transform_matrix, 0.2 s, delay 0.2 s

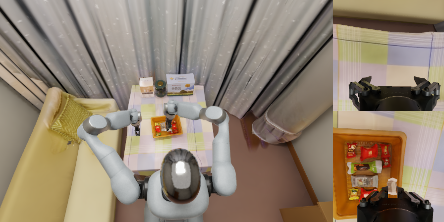R 508 21 111, -14 14 -98, -99 -12 12, 19. L 515 256 116, 13 1 -99, 99 5 13, 102. Camera -125 44 1415, 53 -2 -85, -5 -100 -1
right matrix: 0.099 -0.985 -0.138 0.508 -0.983 -0.118 0.141 0.021 -0.156 0.122 -0.980 0.111; gripper: 0.019
left matrix: -0.046 0.990 0.133 0.515 0.999 0.045 0.008 0.256 0.001 0.133 -0.991 0.116; gripper: 0.102

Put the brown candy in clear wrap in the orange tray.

right matrix: 0.099 -0.984 -0.147 0.517 -0.984 -0.119 0.135 0.046 -0.150 0.131 -0.980 0.040; gripper: 0.004
left matrix: -0.043 0.990 0.134 0.515 0.999 0.042 0.008 0.255 0.002 0.134 -0.991 0.117; gripper: 0.101
